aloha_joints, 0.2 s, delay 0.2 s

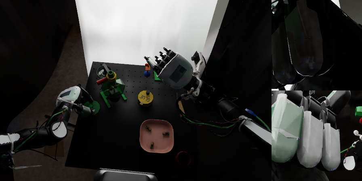R joints -28 -73 90 -34 76 -65, 547 -51 237, 34 78 -53, -1 -56 -83, 30, tips 38 100 70, 40 45 75, 24 75 5, 40 72 -8, 55 71 -20. L joints 49 -59 57 110 51 -104, 467 188 25, 28 -72 -64, 93 36 0, 30, tips 18 -100 81, 17 -44 83, 14 -73 18, 31 -74 7, 48 -74 -3. Camera 138 -16 740, 51 3 -86, 7 -100 1
[0.847, -1.023, 0.994, 1.917, 0.892, -1.819, 0.32, 0.018, -0.100, 0.081, 0.017, -0.044, 0.083, 0.014, -0.073, 0.018, 0.031, -0.074, 0.007, 0.048, -0.074, -0.003, -0.490, -1.267, 1.569, -0.590, 1.334, -1.138, 0.31, 0.038, 0.100, 0.070, 0.040, 0.045, 0.075, 0.024, 0.075, 0.005, 0.040, 0.072, -0.008, 0.055, 0.071, -0.020]

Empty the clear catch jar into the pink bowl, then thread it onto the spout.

[0.748, -0.935, 0.985, 1.858, 0.778, -1.712, 0.44, 0.018, -0.101, 0.081, 0.017, -0.043, 0.083, 0.014, -0.073, 0.018, 0.031, -0.074, 0.007, 0.048, -0.074, -0.003, -0.490, -1.267, 1.569, -0.590, 1.334, -1.138, 0.38, 0.038, 0.099, 0.070, 0.040, 0.045, 0.075, 0.024, 0.075, 0.005, 0.040, 0.072, -0.008, 0.055, 0.071, -0.020]
